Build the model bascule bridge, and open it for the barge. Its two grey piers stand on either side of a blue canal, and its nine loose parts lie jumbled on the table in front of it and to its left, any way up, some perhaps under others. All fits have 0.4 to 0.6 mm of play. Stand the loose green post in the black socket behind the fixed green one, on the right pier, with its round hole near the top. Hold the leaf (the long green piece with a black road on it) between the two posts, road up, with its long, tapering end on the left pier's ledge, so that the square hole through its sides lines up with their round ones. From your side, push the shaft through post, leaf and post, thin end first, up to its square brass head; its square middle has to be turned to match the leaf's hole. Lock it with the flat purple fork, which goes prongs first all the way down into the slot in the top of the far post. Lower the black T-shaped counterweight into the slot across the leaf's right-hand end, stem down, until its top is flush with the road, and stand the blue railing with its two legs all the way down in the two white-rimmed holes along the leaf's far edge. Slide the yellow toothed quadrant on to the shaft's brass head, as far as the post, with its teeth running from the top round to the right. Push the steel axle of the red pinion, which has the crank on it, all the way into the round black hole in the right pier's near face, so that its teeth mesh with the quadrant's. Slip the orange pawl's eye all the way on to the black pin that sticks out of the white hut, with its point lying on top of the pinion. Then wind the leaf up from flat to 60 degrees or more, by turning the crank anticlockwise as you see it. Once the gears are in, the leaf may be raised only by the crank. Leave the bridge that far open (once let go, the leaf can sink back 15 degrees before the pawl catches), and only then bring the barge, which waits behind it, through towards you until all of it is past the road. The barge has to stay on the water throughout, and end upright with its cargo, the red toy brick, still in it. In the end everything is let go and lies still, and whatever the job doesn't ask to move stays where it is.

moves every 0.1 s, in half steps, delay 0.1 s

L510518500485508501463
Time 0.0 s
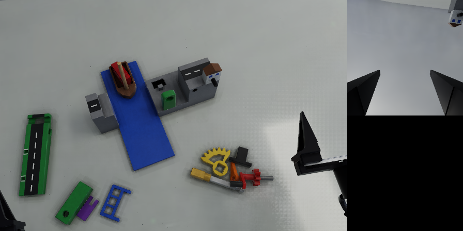C565 R567602302485497599402512486088 L419603268474496596405486474088

L516534500473514500464
L517538498469514501478
L517536498467514501500
L519540498465514500500
L517542498465514500500
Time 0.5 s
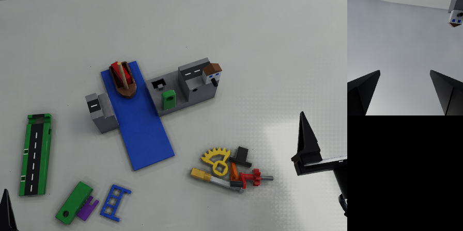C565 R567602302485497599402512486088 L426612268489522597402482493052

R474508496485494501462 L521542499465518500500
R446514494471488502462 L521542499465518500500
R423514489463480500475 L519542498465516500500
R419514486464480496493 L521544499465516500500
R419512479468482489500 L521542499467516501500
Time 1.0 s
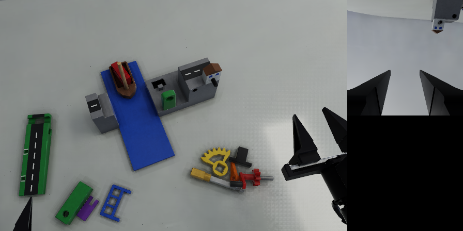C565 R555604300478517596403506476050 L432623268504548588403483514052

R420510474473482484500 L521540499469516499500
R433506477479484485500 L515530499476512499500
R436502473485486484500 L513528499477510501500
R436498467490486481500 L515530499475512501500
R433496462492484480500 L515530497475512501500
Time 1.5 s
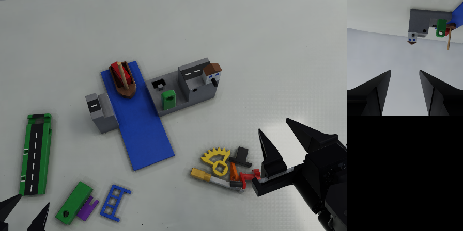C565 R540605294471535589407513464050 L436630267514565575405487529052

R436492459497486479500 L513530497475510501500
R434488454501486480500 L515530499477512501500
R433488452502482480500 L515530499477514501500
R438484449508482481500 L515532497475512501500
R444482446512484484500 L515530497475512501500
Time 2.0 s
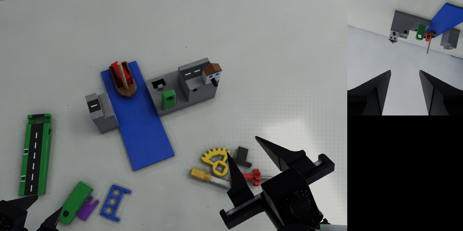C565 R526602283467539586415526455050 L440637267521578559409494540052

R448484447511484486500 L515528499477512501500
R465490463507490489500 L508520500484508500500
R472490469506492491500 L507522504489504502500
R474488471508492492500 L506524508494502501500
R474490471508492494500 L506524510494502501500
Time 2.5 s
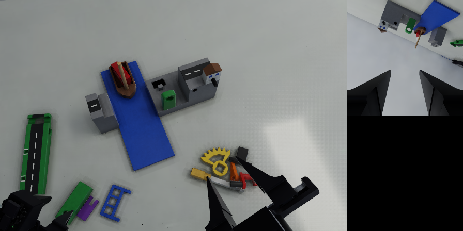C565 R517599274462536585421536450050 L444642267525584548412499547052

R479492477505494495500 L503522507494502501500
R484494482505494495500 L501520504
R487494485505496497500 L501516504
R489496487505496497500 L502514502498500502500
R489496487503496495500 L500514502
